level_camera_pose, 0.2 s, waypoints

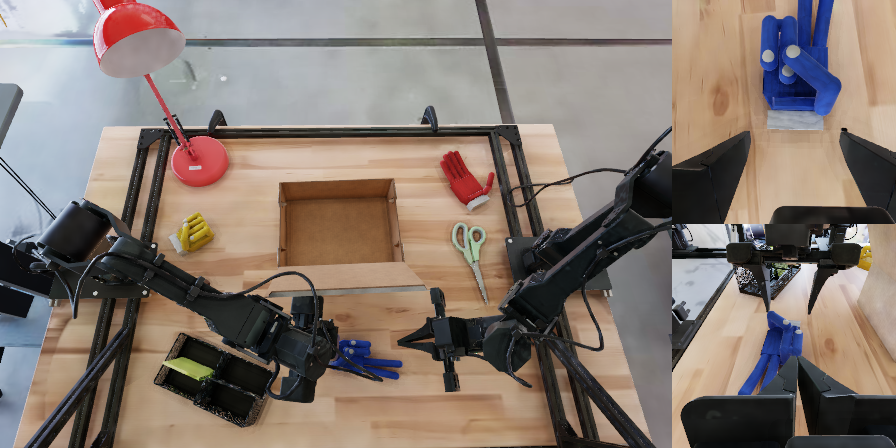R 135 734 82, -90 44 -5, -5 1 100, 0. L -21 786 74, 46 89 -3, -8 1 -100, 66. Camera 834, 1 92 40, 100 -1 0
R534683271410544495495501600000 L495696268546589497492501400066

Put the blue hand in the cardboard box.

L496699268546589496491501400066
